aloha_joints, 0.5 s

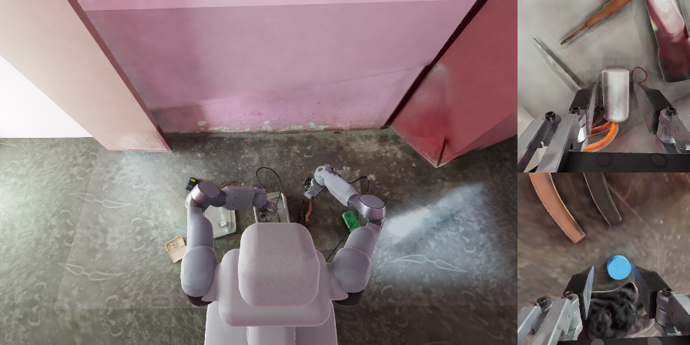R joints -7 58 -64 50 -31 26 -43, 523 -257 49, 7 10 -99, 57 81 12, 41. L joints -2 -78 97 -64 -29 18 33, 383 1 27, -7 -17 -98, -91 42 -1, 40. Camera -27 28 1550, 42 1 -91, -1 -100 -2
[-0.033, -1.360, 1.687, -1.121, -0.499, 0.309, 0.568, 0.39, -0.127, 1.011, -1.114, 0.872, -0.544, 0.451, -0.743, 0.40]

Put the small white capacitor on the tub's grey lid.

[-0.007, -1.361, 1.664, -1.096, -0.481, 0.309, 0.575, 0.40, -0.126, 0.680, -1.036, 1.390, -0.289, 0.338, -0.906, 0.41]
